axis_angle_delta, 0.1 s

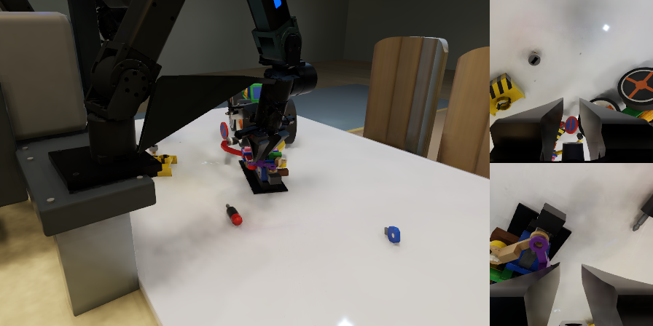R 328 -173 100, -2 28 -96, -100 -10 -1, 20. L 248 277 224, 42 0 -91, 79 48 37, 18. Camera -146 -737 383, 56 74 -37, 79 -61 0

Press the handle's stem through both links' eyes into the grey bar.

right position: -1.8 -1.3 -0.4; rotation: 0.84 -0.20 -0.50 7.5; gripper: 2.9
left position: 0.0 0.0 0.0; rotation: 0.47 0.37 0.80 0.1; gripper: 1.7
